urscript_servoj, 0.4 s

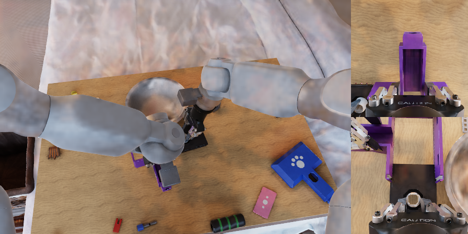R joints -136 -72 76 72 54 -9 -52, 532 -40 139, -8 27 -96, 95 31 1, 27. L joints 126 76 -76 -108 -9 15 51, 434 48 152, 24 9 -97, -31 95 1, 42. Camera 86 -6 977, 53 0 -85, 0 -100 0
servoj([-2.3747, -1.2599, 1.3216, 1.2593, 0.9488, -0.1528, -0.9042]) # right
rq_move(187) # right
servoj([2.1921, 1.3264, -1.3348, -1.8807, -0.1555, 0.2565, 0.8909]) # left
rq_move(149) # left

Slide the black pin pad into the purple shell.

servoj([-2.3945, -1.2619, 1.3664, 1.2665, 0.9270, -0.1882, -0.9067]) # right
rq_move(223) # right
rq_move(184) # left
